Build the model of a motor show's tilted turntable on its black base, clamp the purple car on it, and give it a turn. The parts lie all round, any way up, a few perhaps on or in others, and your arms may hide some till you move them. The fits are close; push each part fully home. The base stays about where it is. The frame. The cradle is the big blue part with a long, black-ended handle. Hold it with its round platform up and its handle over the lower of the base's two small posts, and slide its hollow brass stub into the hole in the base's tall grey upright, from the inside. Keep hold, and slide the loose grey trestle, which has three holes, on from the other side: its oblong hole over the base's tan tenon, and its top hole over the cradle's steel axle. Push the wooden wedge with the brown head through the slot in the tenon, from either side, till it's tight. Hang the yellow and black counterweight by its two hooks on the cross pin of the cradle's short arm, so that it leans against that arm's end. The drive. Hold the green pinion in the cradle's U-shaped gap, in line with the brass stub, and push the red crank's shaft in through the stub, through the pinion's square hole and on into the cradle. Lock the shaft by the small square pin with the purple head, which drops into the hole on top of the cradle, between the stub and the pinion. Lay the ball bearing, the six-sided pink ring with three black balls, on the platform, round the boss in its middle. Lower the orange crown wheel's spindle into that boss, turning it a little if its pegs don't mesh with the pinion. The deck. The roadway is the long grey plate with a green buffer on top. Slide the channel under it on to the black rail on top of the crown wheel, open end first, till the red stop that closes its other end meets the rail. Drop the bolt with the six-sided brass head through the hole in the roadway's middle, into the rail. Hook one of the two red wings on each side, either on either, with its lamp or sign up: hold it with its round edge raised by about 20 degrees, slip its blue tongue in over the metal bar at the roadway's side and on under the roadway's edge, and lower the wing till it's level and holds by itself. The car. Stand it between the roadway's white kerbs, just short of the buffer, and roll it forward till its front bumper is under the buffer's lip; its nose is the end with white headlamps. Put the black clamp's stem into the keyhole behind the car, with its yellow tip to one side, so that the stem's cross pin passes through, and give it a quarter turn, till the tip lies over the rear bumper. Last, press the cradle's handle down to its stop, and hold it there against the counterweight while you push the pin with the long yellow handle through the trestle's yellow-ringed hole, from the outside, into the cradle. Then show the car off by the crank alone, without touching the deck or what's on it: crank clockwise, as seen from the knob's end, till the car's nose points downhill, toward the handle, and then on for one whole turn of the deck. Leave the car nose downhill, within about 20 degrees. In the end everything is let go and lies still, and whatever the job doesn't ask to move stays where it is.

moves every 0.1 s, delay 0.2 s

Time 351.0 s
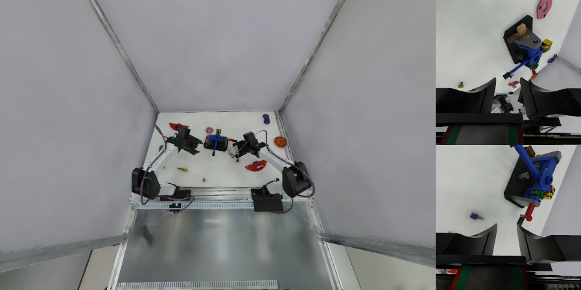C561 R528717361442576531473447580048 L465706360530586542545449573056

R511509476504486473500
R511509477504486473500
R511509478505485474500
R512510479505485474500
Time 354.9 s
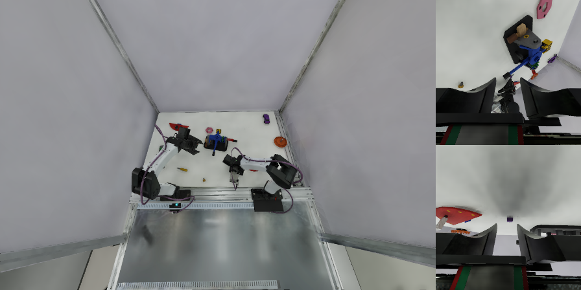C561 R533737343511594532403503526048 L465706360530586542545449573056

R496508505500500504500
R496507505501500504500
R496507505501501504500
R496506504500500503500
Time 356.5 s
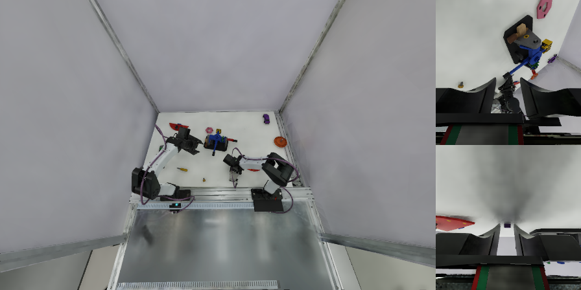C561 R533742345509594532403500526032 L465706360529586542545449573056

R500500500500500500481
R500499500500500500487
R500499500500500500487
R500499500500500500487
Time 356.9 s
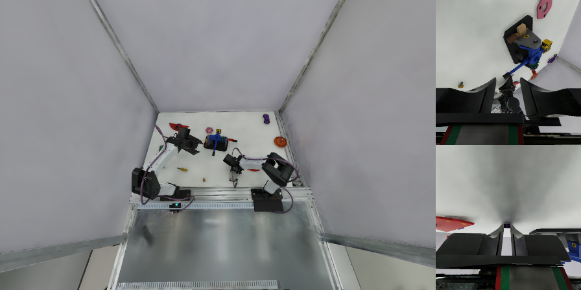C561 R532742345508594532403500526015 L465706360529586542545449573056

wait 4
R500490500
R500480500
R499462502500502502490
R495445505500504505490
R491438511499509511490
R492441512497514514490
R495454510494517515490
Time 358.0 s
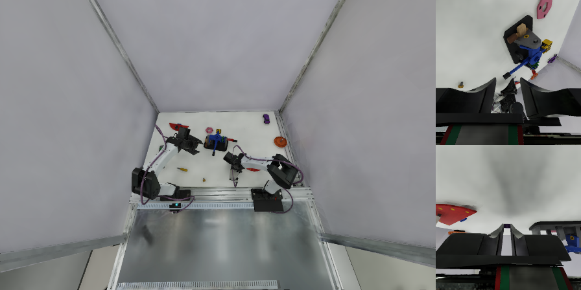C561 R532733346506595532404497527015 L465706360529586542545449573056

R495463508491519516490
R493468507491520518490
R491469508491520520490
R489471509491520520490
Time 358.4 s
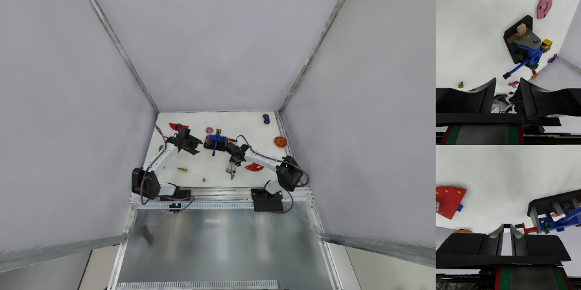C561 R529719351497596529410485541015 L465706360529586542545449573056

R487473509491520521490
R485474511490520521490
R484477511490520521490
R484479512489520521490
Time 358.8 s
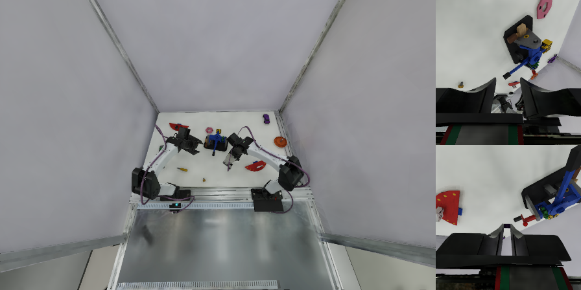C561 R527711355484596525423473557015 L465706360529586542545449573056

R484479512489519522490
R483478512489519523490
R482478513489519523490
R480478514488518523490
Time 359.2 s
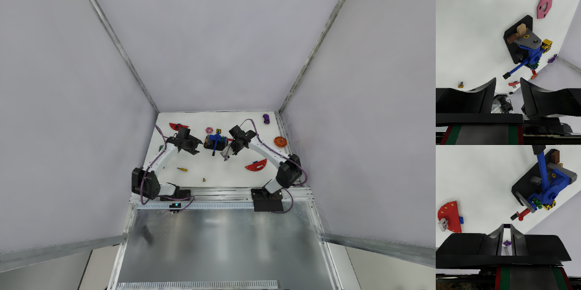C561 R525705360471593521440465572015 L465706360529586542545449573056

R479478515488517524490
R479479515488517524490
R479479515488517525490
R477478517488516525490
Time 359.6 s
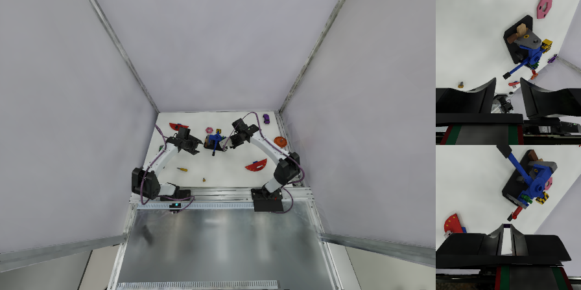C561 R522701365458589519461464584015 L465706360529586542545449573056

R475476520489516526490
R474475523490515527490
R474475523490514527490
R475476522491512526490
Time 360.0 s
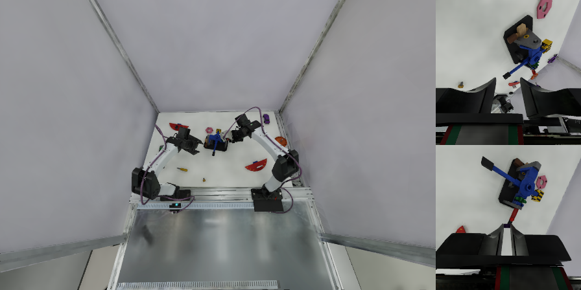C561 R520698369445582516482470593015 L465706360529586542545449573056

R475477522492510525490
R476478521493509523490
R477478520493508522490
R478479519495506520490
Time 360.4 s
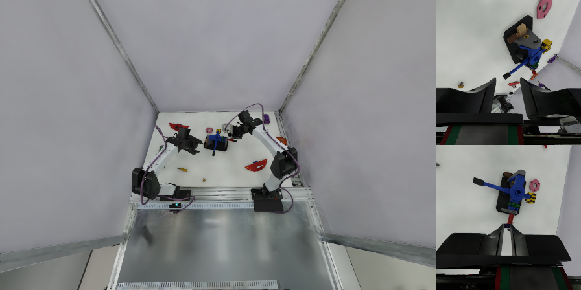C561 R516696374433573516499478598015 L465706360529586542545449573056

R480479518496505519490
R481481517497504517490
R482482516497504516490
R483484515498503515490
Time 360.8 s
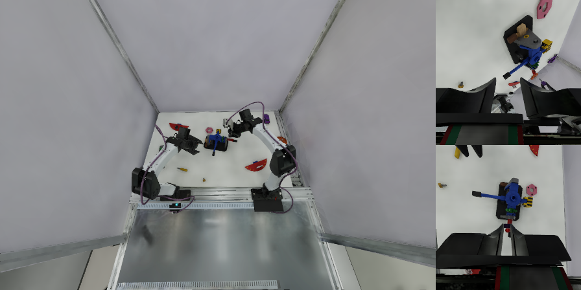C561 R514695377426565516509486599015 L465706360529586542545449573056

R484485514498502514490
R486488513498502513490
R487491512498501512490
R487493512498501512490
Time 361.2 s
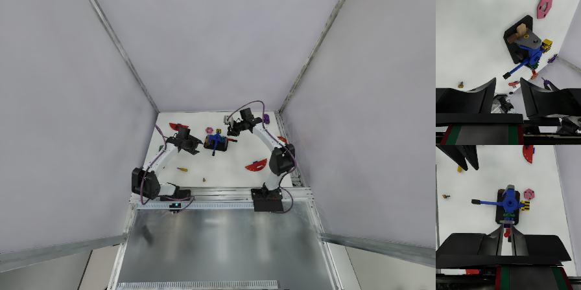C561 R511694380421559517514491599015 L465706360529586542545449573056

R488496511498501512490
R488501510497501511490
R489505509496501511490
R489508508497500510490
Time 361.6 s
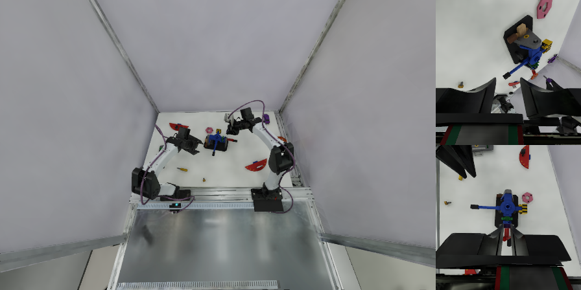C561 R510694383417554517517495598015 L465706360529586542545449573056

R490509507498500509490
R491504505500500508490
R491502505501499507490
R492501505501499506490
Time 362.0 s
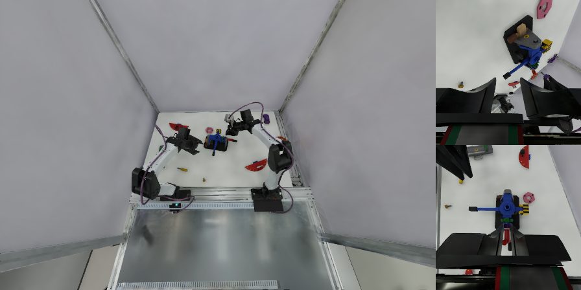C561 R509699384415551517519500598015 L465706360529586542545449573056

R493501505501499505490
R493503503501499505490
R494505502500499505490
R494505502500499505490
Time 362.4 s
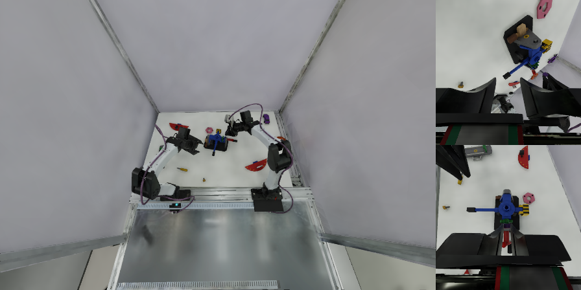C561 R508701385415549517520499598015 L465706360529586542545449573056

R494502503501499505490
R494499504501499504490
R494497503501499504490
R494496503501499504490
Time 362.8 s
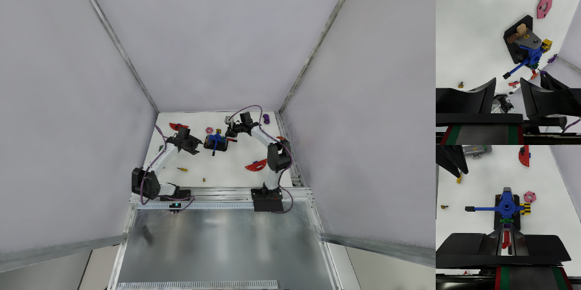C561 R508703384415549517520500598015 L465706360529586542545449573056

R494495503501499504490
R494495503501499504490
R495496502500499504490
R496497501500499503490
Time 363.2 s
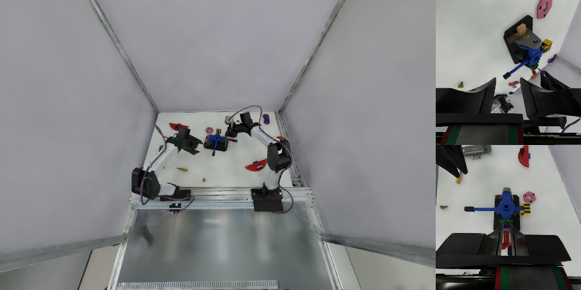C561 R508703385414548518520499598015 L465706360529586542545449573056

R498498500
hold
hold
hold
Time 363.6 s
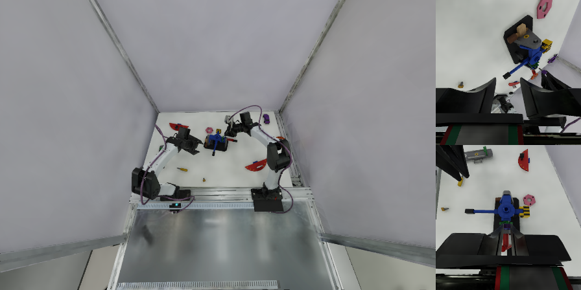C561 R507702385413546517519500598015 L465706360529586542545449573056

hold
R501503500
R501504501500500500490
R502506501
R502508501501501501490
R502509501
R501509501
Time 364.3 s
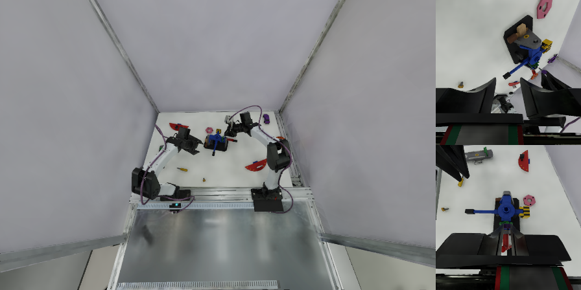C561 R507703385412545517519500598015 L465706360529586542545449573056

R500503502
R500500503
hold
hold
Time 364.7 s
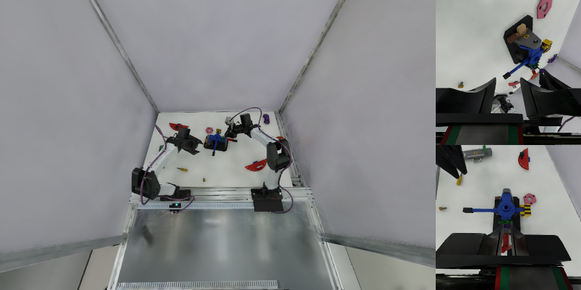C561 R507705385412544518519500598015 L465706360529586542545449573056

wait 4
R500502500
R500503500
R500504500
R500504500
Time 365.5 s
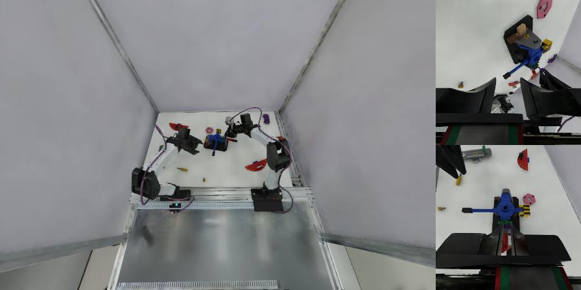C561 R507705386412544518520499598015 L465706360529586542545449573056

R500504500
R500503501
R500503501
R500503501
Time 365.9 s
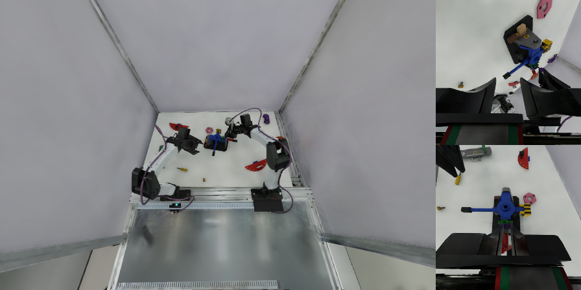C561 R507707386412544518520500598015 L465706360529586542545449573056

R500502500
hold
hold
hold
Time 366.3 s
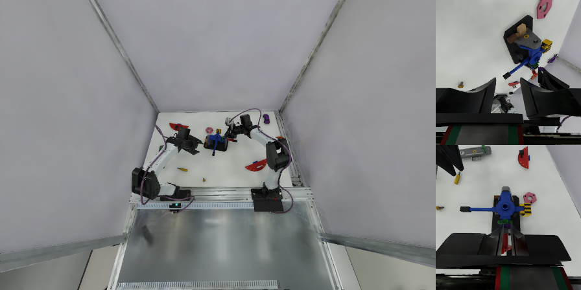C561 R507708386412544518520500598015 L465706360529586542545449573056

hold
R498501500500502500490
R497502500499505499490
R497503499499499499490
R499502498500493499490
R501502500501492499490
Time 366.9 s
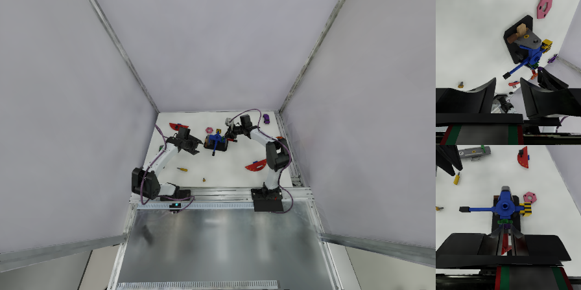C561 R507709386412544519521500598015 L465706360529586542545449573056

R501502499501492499490
R500499500501500500490
R499497502501508500490
R498499501501509500490
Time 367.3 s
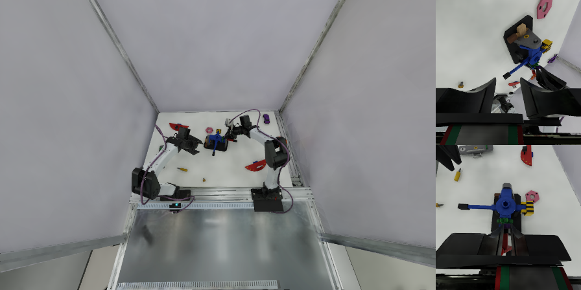C561 R507711386412545514517501599015 L465706360529586542545449573056

R497499500501508499490
R500500501501503497490
R501502501502498497490
R500502501502498497490
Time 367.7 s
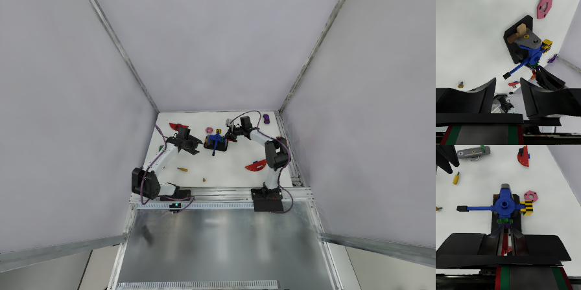C561 R508712386411542518521502598015 L465706360529586542545449573056

R500502501502498497490
R499502500501498497490
R500502500501499497490
R500502500500499497490
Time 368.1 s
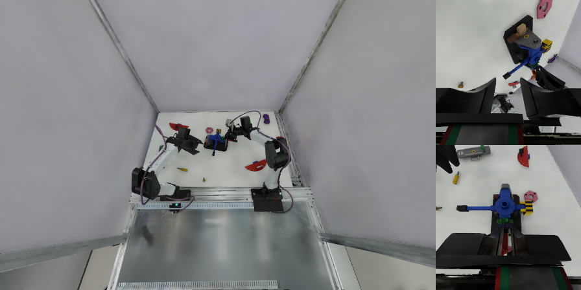C561 R507712386411542518521501598015 L465706360529586542545449573056

R500502500500499497490
R500502501500499497490
R501502501
R501502501
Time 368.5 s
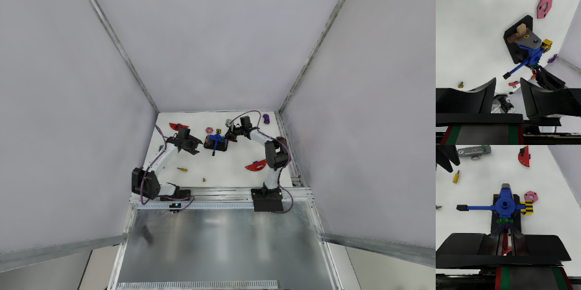C561 R507712386411543517519500598015 L465706360529586542545449573056

hold
R501502501
R501502501
hold
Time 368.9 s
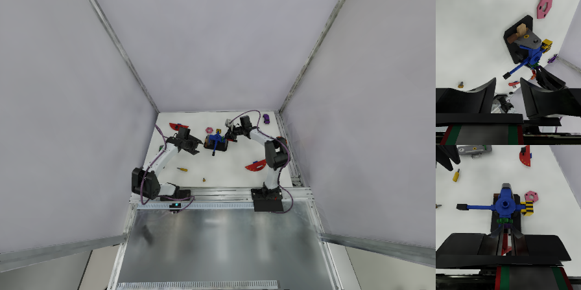C561 R507712386412544516518500598015 L465706360529586542545449573056

R501502501500502499531 L501491504501503502500
R501501501500502499531 L502483508502506503500
R505498499500500500528 L504476517505513507505
R509495495 L505471525508518509505
R514490493 L505475527509523511508
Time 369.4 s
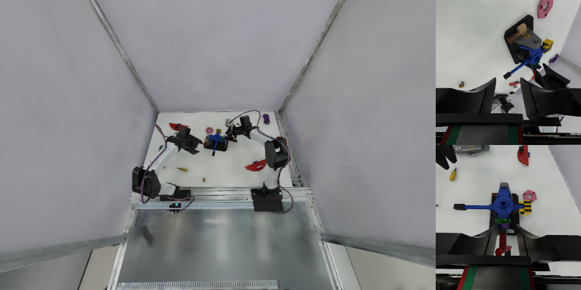C561 R508712387413545518520498598044 L466705361529587541548450572056

R517485493500498502500 L504482526508524513505
R518472495501498503500 L503487525508526514508
R516460496502499503500 L503489525508526514505
R513453502501501508500 L502492527509526514507
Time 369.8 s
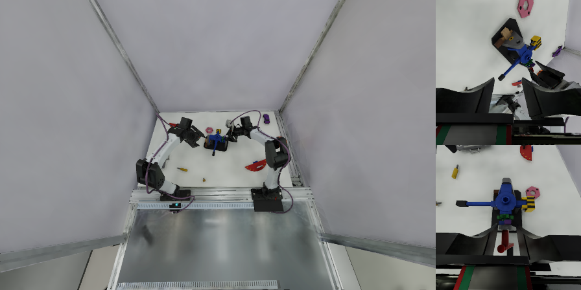C561 R510714385413547516519503598045 L468699370529586542564450558065

R508449506499502512500 L502494527509526514500
R510460512494504517500 L502497528510526514507
R512472516489506520500 L502498529510527514500
R511484519486506522500 L501501530510527514507
